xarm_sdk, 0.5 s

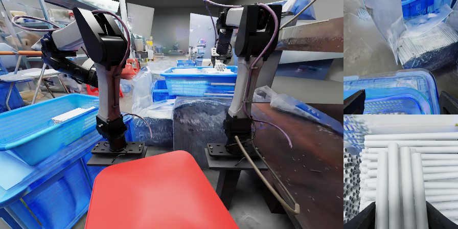R 389 -234 604, 52 -8 -85, -13 -99 1, 45. L 233 376 548, 80 -26 -54, -41 -90 -16, 72. Camera -427 -3 704, 89 4 -45, 4 -100 0
right.set_servo_cartesian([389.3, -234.2, 604.0, 179.1, -31.9, -6.9])
right.set_gripper_position(427)
left.set_servo_cartesian([232.5, 375.8, 548.1, -163.7, -55.5, -37.8])
left.set_gripper_position(679)

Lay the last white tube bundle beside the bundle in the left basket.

right.set_servo_cartesian([382.4, -244.3, 609.8, 178.7, -33.0, -25.3])
right.set_gripper_position(0)
left.set_servo_cartesian([274.0, 314.0, 589.5, -164.8, -57.7, -40.8])
left.set_gripper_position(708)
